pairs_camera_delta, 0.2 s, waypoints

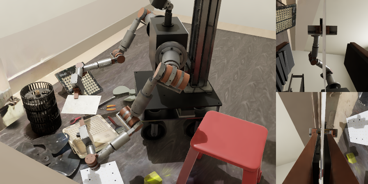R -397 35 1732, 6 78 -62, 15 61 78, 3. L -326 193 1601, -35 -70 63, -16 -61 -77, 54. Base. Camera 1386, 0 -83 -56

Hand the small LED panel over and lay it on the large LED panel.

R: position x=+0 y=+0 z=+0 rotation rx=+0.0 ry=+0.0 rz=+0.0 grip=-3 | L: position x=-11 y=-23 z=+20 rotation rx=+0.3 ry=-0.1 rz=+0.0 grip=-26 | base forward=+0 left=+0 turn_left=+0.0
